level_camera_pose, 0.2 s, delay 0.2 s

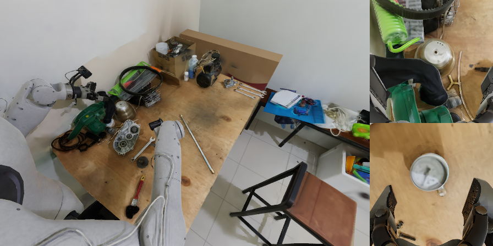R -98 708 391, -16 94 30, 88 0 47, 92. L -444 548 623, 57 56 59, 73 -1 -69, 121. Camera 770, 0 79 61, 100 0 0
R476677348484594530588500547092 L389637406557556559573499431121

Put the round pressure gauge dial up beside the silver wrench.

R476680347481594528583500556092
